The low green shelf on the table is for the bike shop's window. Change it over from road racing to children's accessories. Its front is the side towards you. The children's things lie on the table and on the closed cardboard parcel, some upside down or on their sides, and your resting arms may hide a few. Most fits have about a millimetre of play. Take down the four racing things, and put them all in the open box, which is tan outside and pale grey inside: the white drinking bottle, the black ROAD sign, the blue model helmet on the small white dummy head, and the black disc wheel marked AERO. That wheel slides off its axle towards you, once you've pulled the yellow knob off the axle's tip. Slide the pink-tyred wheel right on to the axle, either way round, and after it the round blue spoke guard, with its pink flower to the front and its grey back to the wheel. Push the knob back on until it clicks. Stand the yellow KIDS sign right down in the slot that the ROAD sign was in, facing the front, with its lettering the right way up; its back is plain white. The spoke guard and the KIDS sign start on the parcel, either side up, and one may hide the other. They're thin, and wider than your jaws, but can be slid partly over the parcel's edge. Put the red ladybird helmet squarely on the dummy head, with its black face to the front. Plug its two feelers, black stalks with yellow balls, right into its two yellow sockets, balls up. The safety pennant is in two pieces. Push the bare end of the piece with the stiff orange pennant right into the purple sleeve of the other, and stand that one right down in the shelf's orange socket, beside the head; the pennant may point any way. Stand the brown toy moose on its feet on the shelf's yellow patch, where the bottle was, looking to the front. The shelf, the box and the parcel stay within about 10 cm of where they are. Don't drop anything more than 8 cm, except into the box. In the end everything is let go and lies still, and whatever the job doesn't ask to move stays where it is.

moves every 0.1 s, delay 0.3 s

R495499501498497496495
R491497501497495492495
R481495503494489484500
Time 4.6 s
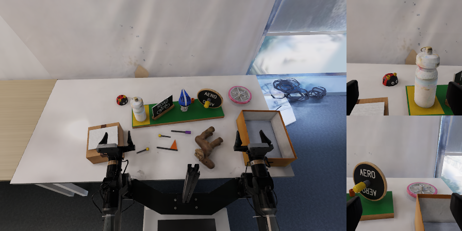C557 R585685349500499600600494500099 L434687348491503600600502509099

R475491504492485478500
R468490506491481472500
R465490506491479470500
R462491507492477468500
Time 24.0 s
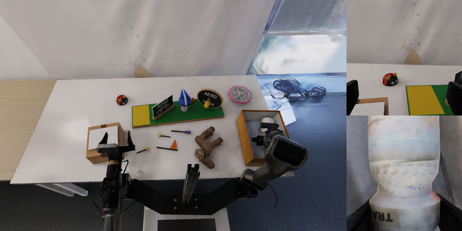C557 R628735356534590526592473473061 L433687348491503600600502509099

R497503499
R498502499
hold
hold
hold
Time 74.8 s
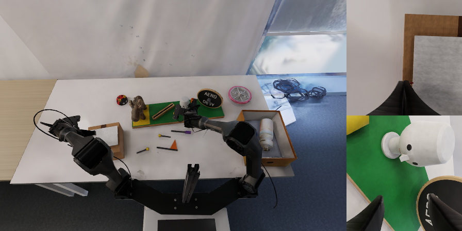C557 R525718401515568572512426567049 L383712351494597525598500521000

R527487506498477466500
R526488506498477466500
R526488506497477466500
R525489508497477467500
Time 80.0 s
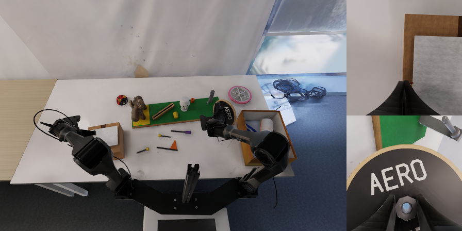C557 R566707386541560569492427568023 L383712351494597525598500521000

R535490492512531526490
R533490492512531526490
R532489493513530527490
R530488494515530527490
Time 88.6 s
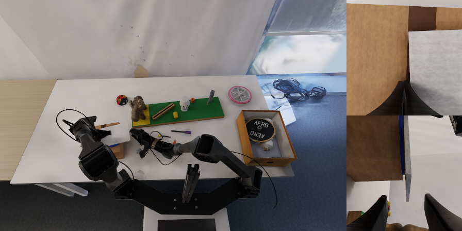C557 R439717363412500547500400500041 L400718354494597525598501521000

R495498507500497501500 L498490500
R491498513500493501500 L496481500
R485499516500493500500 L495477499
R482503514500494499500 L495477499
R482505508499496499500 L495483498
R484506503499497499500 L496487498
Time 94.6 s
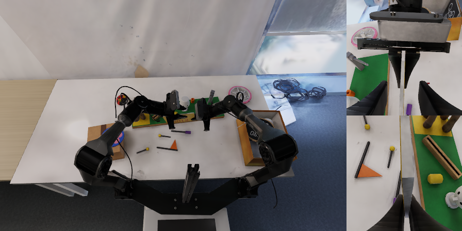C557 R520696371434573515494475597004 L512673364580556521509524403035

hold
hold
hold
R503508502496505500497 L499501504497497498500
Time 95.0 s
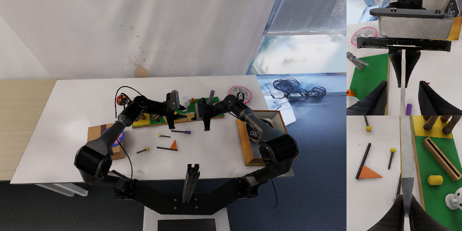C557 R520695371433573515493475597004 L512673364580556521509524403035

R505516504492510500497 L499501507493493497500
R507517508485519503497 L498502514486486493500
R508517512480525505497 L497502520480481491500
R508510515476529508497 L496503525475477488500
R506503516474531510497 L496503528473474487500
R505497516473531512497 L495502529472474486500
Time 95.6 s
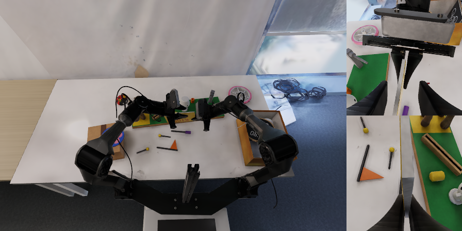C557 R521697373433572516512489599004 L513674368581554524523508403035

R504492517473531513497 L495502529472474486500
R503490518473530514497 L495502528472475485500
R503489517472529515497 L495501528472475485500
R503489516472528515497 L495500529472475484500
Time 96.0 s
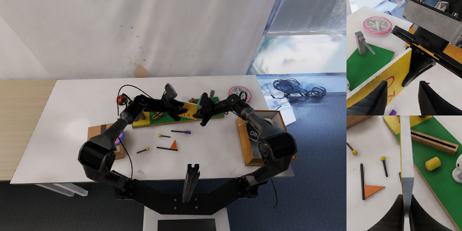C557 R523694379430569521545519587004 L512676376581551531548474416035

R503489516472528515497 L495499529472475483500
R503489517472527516497 L495498530472476483500
R503489517471526517497 L495497529472476482500
R503488518471526518497 L495497529473477482500
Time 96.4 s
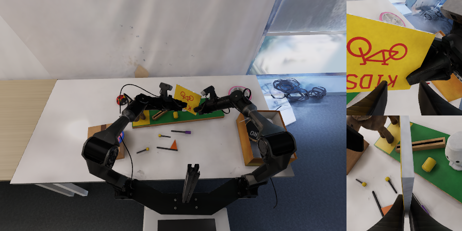C557 R524689385426563524563551559004 L511678385579548537561442446035

R503488517471525518497 L495497529473477481500
R503488518471525518497 L495497529474477481500
R503488518471524519497 L494497529474477480500
R504488519472524520497 L494497529474478480500
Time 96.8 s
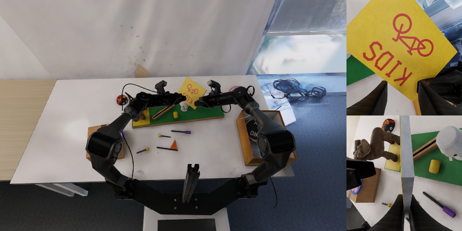C557 R525684390423557528563573525004 L510679392578546542558421480035

R504488520472524520497 L494497529474478479500
R505488520473524520497 L494497529474478479500
R505488520473523520497 L495498529475478478500
R505490519476521518497 L497498529477479479500
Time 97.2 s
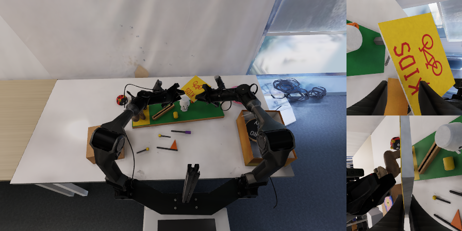C557 R526678396419548533544588480004 L509681402576543548536410524035

R505492518479518516497 L498498528478481479500
R505495516484515512497 L502499527483484483500
R504498514487512510497 L506500525487488487500
R504500511491509506497 L509500521493493492500
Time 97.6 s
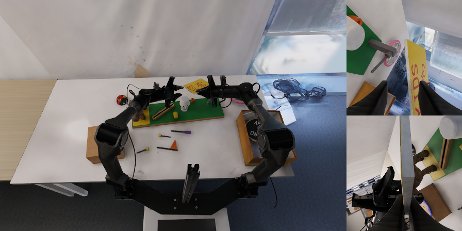C557 R527673400418541539519585451004 L509683411573541555507416554035

R503502509493507504497 L512499515498497496500
R503504507496505502497 L511497510
R503505506498503501497 L509496507
R502505505 L505494505
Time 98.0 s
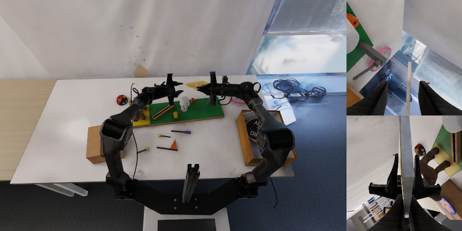C557 R528671402418539542508581441004 L511686417572540557495421562035

R502506505 L503493503
R502506504 L501493502
R502506504 L501492501
R502504503 L501492501
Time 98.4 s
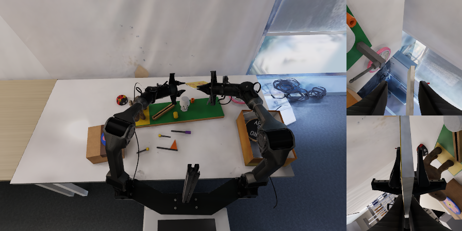C557 R528671403418539543507580441004 L513687419571540557495421562035

R501503501 L501492501
L500494501
L500496500
L500497500
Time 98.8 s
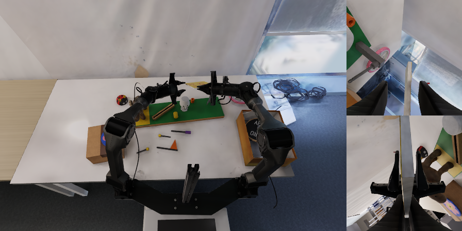C557 R528672404419539544506580440004 L513686419572539558494421561035

L500498500
hold
hold
hold
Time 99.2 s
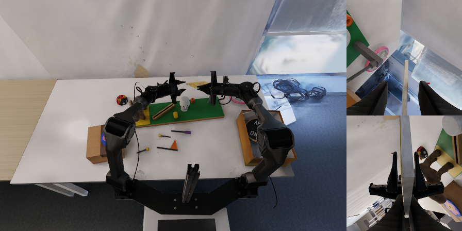C557 R528672404419539544506580440004 L513685419572539558494421561035

L507500503500499501500
L514501507
L516505511
L515511512500499502500
L511512511
L508511509
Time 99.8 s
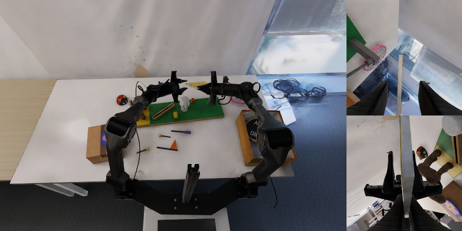C557 R528672404419539544506580440004 L517684421572538558493420560035

L506508507
L505507506
L503506504
L501506502
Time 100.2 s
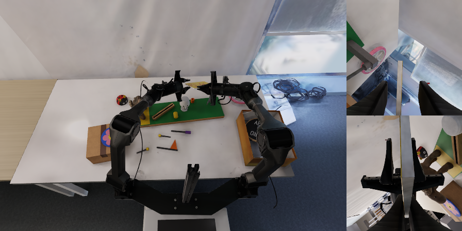C557 R528673404419539544506580440004 L520686424571539559494420560035

L500505501500500501464
L500505501500500501464
L500505501500500501480
L499503502
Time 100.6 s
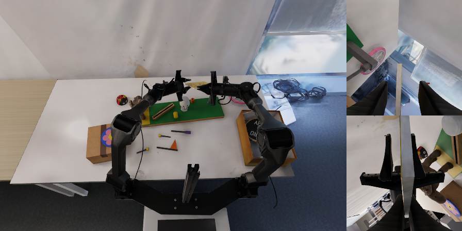C557 R528673404419539544506580440004 L521686424571539559494420560020

L499502502
L499502502
L499502502
L499502501
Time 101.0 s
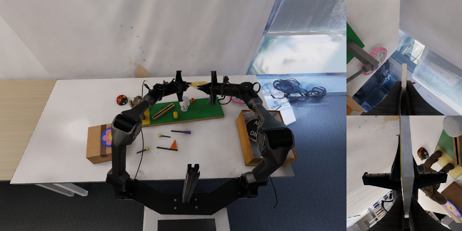C557 R529673404420539545506580440006 L521687424571539558495420560005

L499502501
L499502501
L499501501
hold
R499500500499500500516
R499500500499500500516
R499499500500500500511
L501499499
L501498498
L501498498
R509494494 L501498498
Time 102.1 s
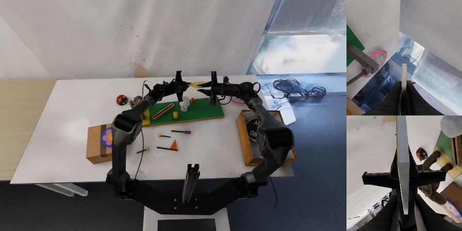C557 R529673404420540544506579440018 L521688425570540559495420560005

R519490488500499500500 L501498499
R528488478499499500500
R534489472497500500500 L501498499
R526516464485502499520 L501499499
R517541459474504499520
R504566462466506499509 L500498498503503502496
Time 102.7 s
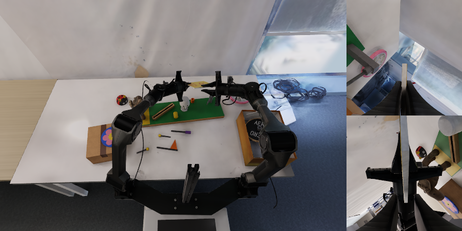C557 R537670398419541543506578438023 L521688425570540559495420560005

R497577468464507499500 L499498498505506505496
R492580474464508498500 L498498497511512511496
R489583478464509498500 L496497497516516516496
R488581480466510498500 L495498496521519520496
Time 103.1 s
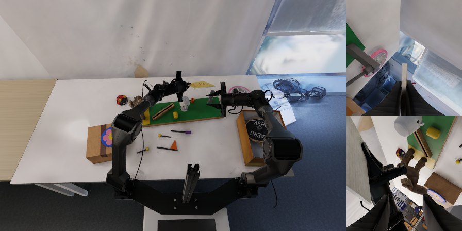C557 R539686386422553532504556417037 L521688424571540558497419559005

R487579481469511498500 L494499495524521523496
R486568484474510499500 L494500495525522524496
R485558488479509499500 L494500496526522524496
R485545493485507499500 L493500496526522524496
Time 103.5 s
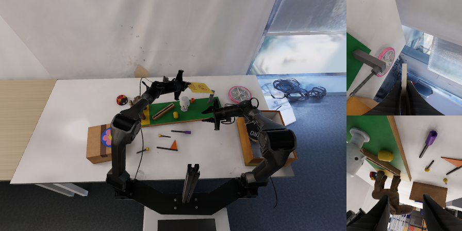C557 R534716378426565514496517402037 L520686422575543550528411536005

R485536495489506499500 L492501497526522523496
R486526498494504500500 L491500496526522523496
R487520499496503500500 L490499496526522522496
R490514500 L487498496527522522496
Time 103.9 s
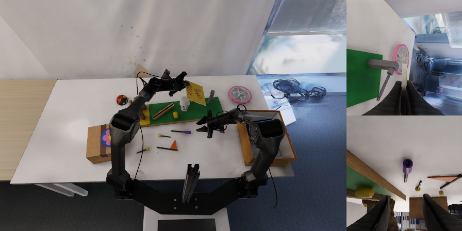C557 R529730375427568508490501401037 L518684420576549544555416499005

R493511500 L485497496527523521496
R496507500 L479496496526523522496
R499504501 L475494495526523523496
R500503501 L469496497522519528496
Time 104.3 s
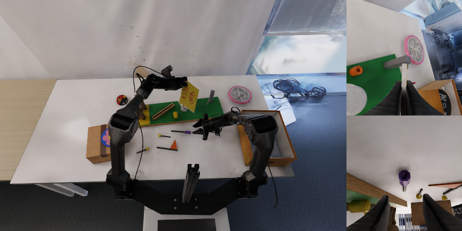C557 R526734375427568507489499401037 L514684419574555539567437461005

R500502500 L466498500519516532496
R500502501 L466512502513511534496
R500502501 L467526503509509536496
L472540504504507531496
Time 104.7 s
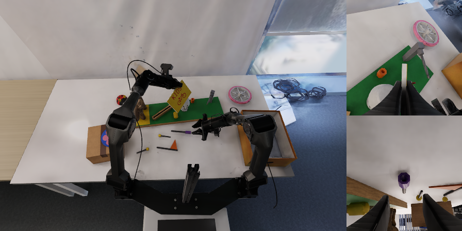C557 R525735375427568508489499401037 L506683418566565537569466436005

L479549503500507525496
L487548502498506517496
L491543501497505511496
L496534500498503506496
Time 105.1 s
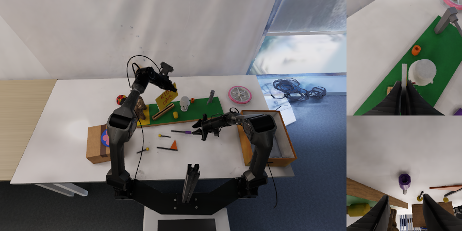C557 R525735375427568508488499401037 L495692419544582537570495428005

L499527501499502503496
L501520502
L502516502
L502511502
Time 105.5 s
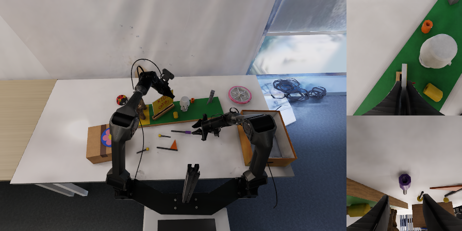C557 R525735375428568508488499401037 L492703418537587532566499425005

L502508501
L503506501
L503506501
L503505501
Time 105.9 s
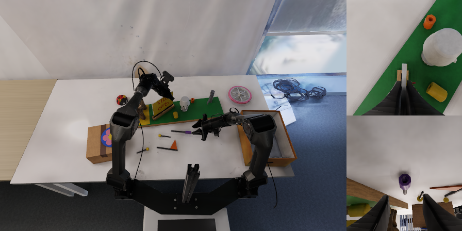C557 R525735375428568508488499401037 L492705418537587532566500425005

L503505501
L502504500
L502503500
L501502500
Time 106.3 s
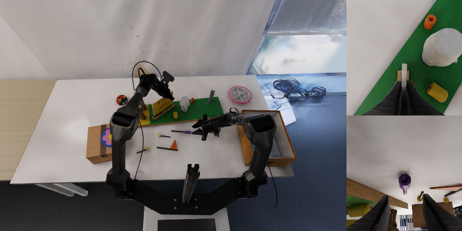C557 R525735375428568508488499401037 L492706419537587532566500425005

hold
hold
hold
L498502499499499500496
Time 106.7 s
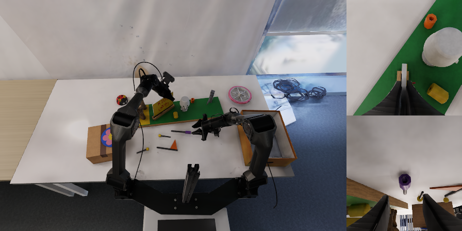C557 R525735375428568508488499401037 L492707419537587532566500425005

L497504498499499501496
L497504499
L498503500
L498501501
L498502501499500501496
L499502501
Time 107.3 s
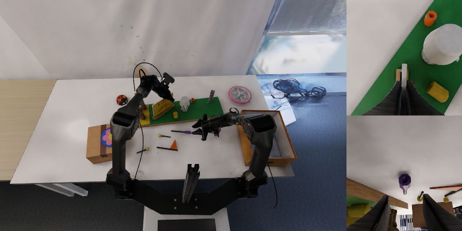C557 R525735375428568508488499401037 L492708418536588531566499425005

L499503501
L499503500
L499504500
L499506500
